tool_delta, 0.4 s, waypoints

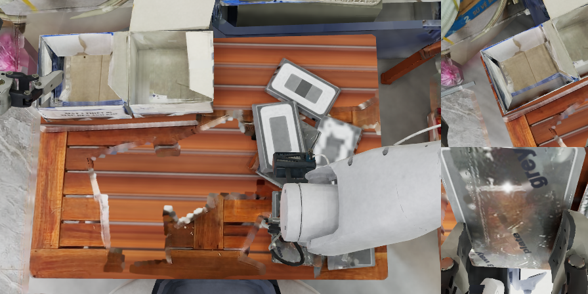R 132 956 75, 0 100 0, 100 0 -1, 70. L -288 739 309, 28 59 76, 94 1 -35, 126. Camera 988, 0 97 23, 100 0 0

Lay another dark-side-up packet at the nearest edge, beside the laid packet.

R499499511500500500459
